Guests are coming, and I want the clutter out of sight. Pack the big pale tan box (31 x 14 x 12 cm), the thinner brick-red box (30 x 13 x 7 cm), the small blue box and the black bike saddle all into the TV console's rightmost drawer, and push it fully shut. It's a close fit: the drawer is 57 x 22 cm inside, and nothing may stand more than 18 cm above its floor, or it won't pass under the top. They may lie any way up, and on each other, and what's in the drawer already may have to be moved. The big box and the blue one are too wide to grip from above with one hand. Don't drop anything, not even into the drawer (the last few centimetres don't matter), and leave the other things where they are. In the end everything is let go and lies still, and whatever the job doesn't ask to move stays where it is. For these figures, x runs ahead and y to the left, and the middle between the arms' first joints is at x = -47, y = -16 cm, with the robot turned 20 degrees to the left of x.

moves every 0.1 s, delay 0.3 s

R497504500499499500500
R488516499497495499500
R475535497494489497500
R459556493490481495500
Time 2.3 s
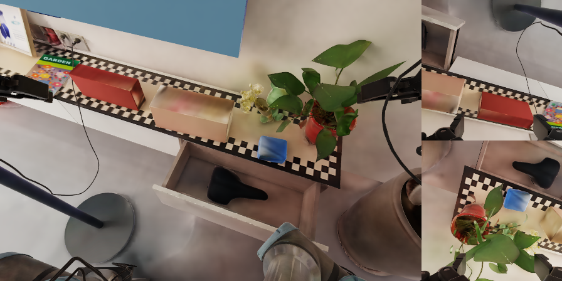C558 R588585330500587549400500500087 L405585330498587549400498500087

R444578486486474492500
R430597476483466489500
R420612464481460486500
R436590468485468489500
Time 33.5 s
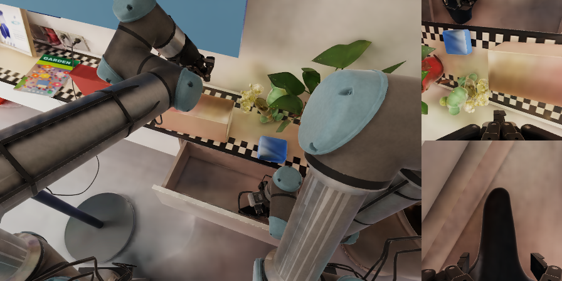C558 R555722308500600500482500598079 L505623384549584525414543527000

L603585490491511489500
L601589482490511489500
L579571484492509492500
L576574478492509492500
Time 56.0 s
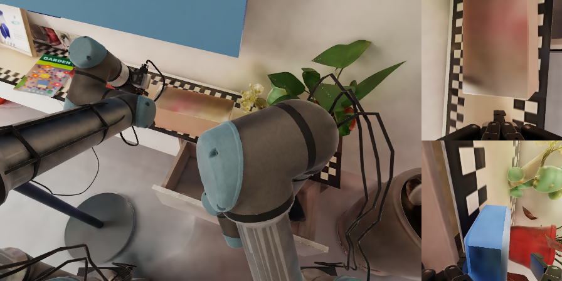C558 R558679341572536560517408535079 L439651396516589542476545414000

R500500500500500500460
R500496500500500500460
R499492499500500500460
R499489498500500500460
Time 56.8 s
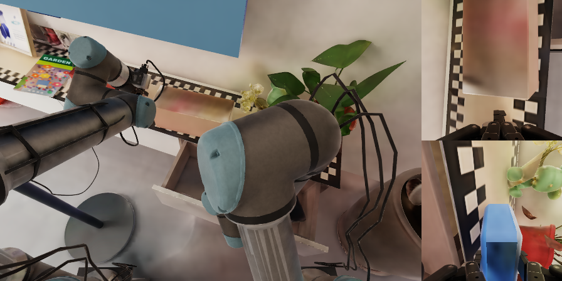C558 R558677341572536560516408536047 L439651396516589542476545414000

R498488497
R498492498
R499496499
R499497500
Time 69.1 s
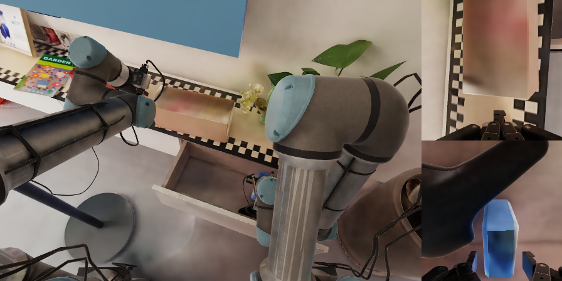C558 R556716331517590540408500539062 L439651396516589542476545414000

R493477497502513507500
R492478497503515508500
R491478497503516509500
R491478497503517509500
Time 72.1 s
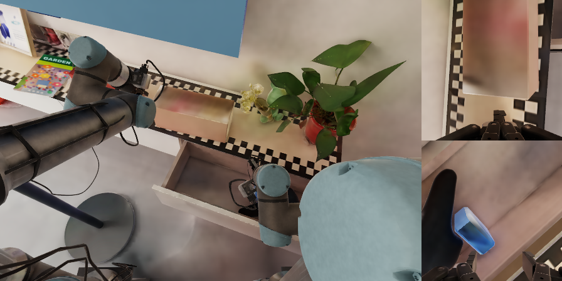C558 R546691332512590541452469582062 L439651396516589542476545414000

R466447570507530515500
R462438570507531516500
R460432566507531517500
R459428560506530517500
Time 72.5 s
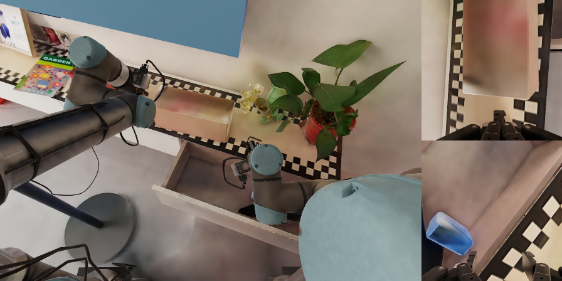C558 R541682347511590543473462588062 L439651396516589542476545414000

R461428551506528516500
R464432542505525515500
R470442532504521512500
R477455523503516509500
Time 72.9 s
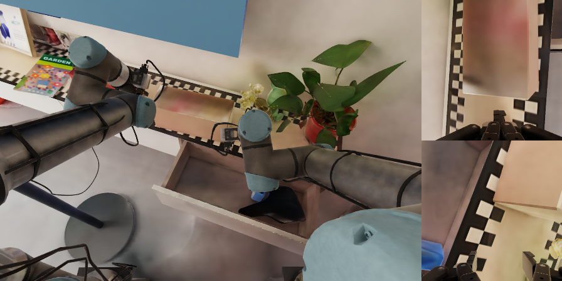C558 R532666363510589545502455589062 L439651396516589542476545414000

R485471514502510506500
R491483508501506503500
R495491504501503502500
R498496502
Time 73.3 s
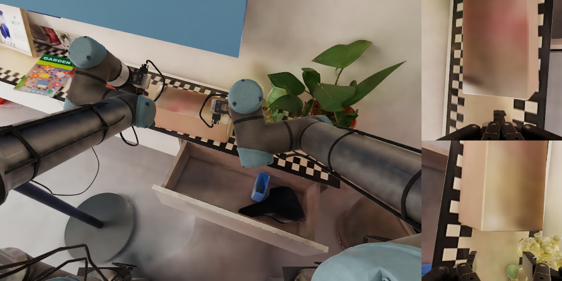C558 R525653370510588546521453586062 L439651396516589542476545414000

R499498501
hold
hold
hold
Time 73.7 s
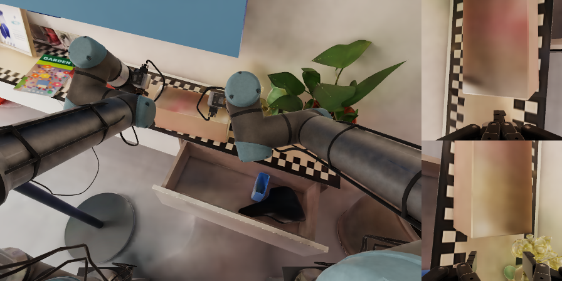C558 R524651371509588547524453585062 L439651396516589542476545414000

R500502501500500500460 L501502501
R500505502500500500460 L501504502
R500508503500500500460 L502507503
R500511504 L503509504
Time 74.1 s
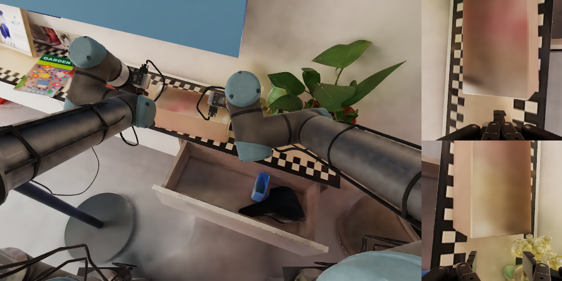C558 R524651372509588547524452585062 L439651396516589542476545414000

R500514505499500499460 L504512505
R500516506499500499461 L505514506
R501514505499500499476 L504511505
R501513506500500500478 L504512506
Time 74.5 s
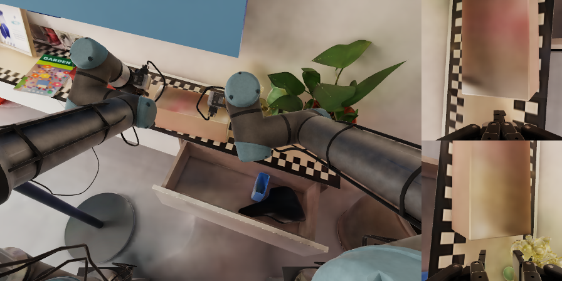C558 R524652372509588547524452584023 L439653397516589542476545414000

R501513506500500500483 L503512506
R501513506500500500495 L503512506
R502514506 L503512506
R502514506 L503511506
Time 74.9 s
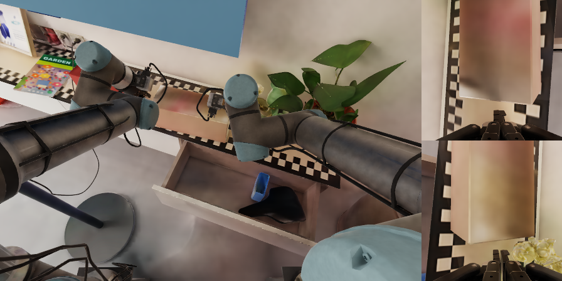C558 R524655374510588547524452584002 L440655398516589542476545414000

R502514505 L503510506
R501513505 L503509506
R501510504 L503507504
R501509504 L503507504
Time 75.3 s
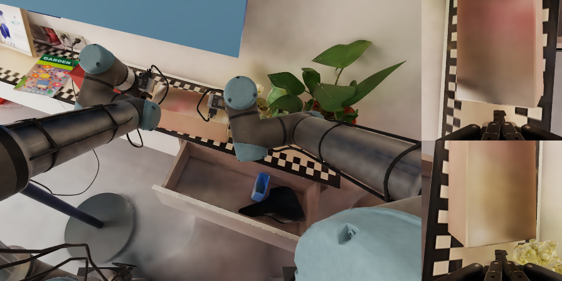C558 R524658375509588547524452584000 L440658399516589542476545414000

R501508504 L503506503
R500508503 L503506503
R500508503 L503506503
R500508503 L503505503
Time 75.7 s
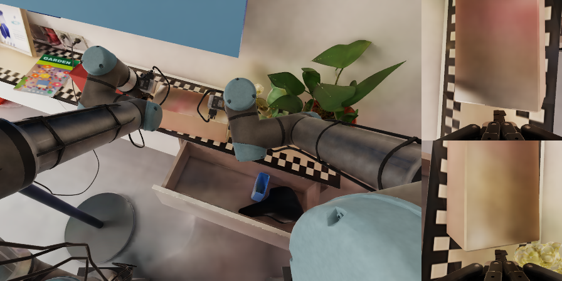C558 R524660376509588547524452584000 L441660400516589542476545414000

R500508503 L503505503
R500506502 L502504503
R499505502 L503502502
R499504501 L503501501
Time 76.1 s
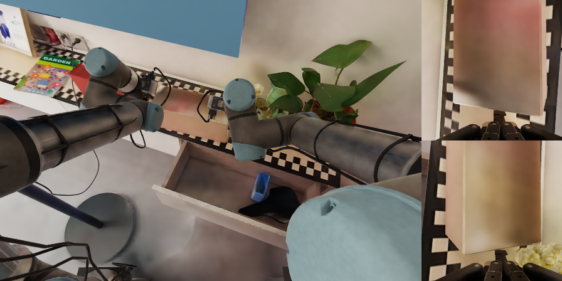C558 R524661377509588547524452584000 L442662400516589542476545414000

R498503501 L504501500
R497503501 L504501500
R497503501 L504501500
R497503501 L504501500
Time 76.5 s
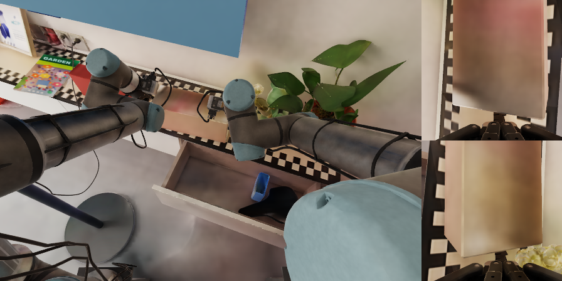C558 R523662378509588547524452584000 L442662401516589542476545414000

R497503501 L504501499
R497503500 L505501499
R497503500 L505501499
R496503500 L505501499
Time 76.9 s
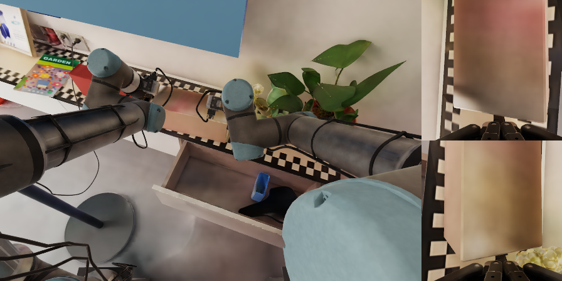C558 R523662378509588547524452584000 L443662401516589542476545414000

R497503500 L504501499
R497503500 L504501499
R498503500 L504501499
R498503500 L503501499
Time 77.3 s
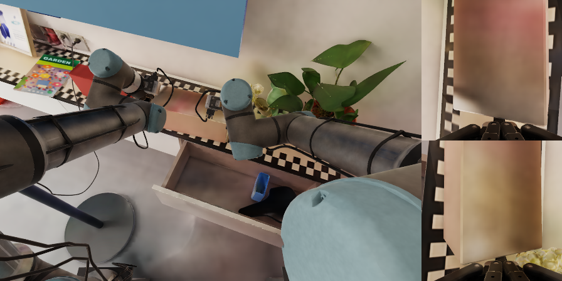C558 R522662378510588547524452584000 L443662401516589542476545414000

R499503499 L503501499
R499503499 L503501499
R499503499 L503501499
R499503499 L503501499
R499503499 L503501499
R499503499 L503501499
R499503499 L503501499
R499503499 L503501499
R499503499 L503501499
R499503499 L503501499
R499503499 L502501499
R499503499 L502501499
R499498499 L502496499
R499493499 L503491499
R499488499 L503486499
R499483499 L503481500
R498485500 L503483501
R498489500 L503487501
